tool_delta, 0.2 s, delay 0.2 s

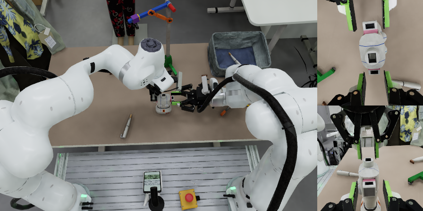R 58 978 532, -100 1 -2, -2 1 100, 47. L -29 945 528, 2 100 2, 3 2 -100, 35. Camera 1093, -1 89 45, 100 1 0

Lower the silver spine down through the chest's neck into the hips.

R487512396492483513501 L501501485499500500499
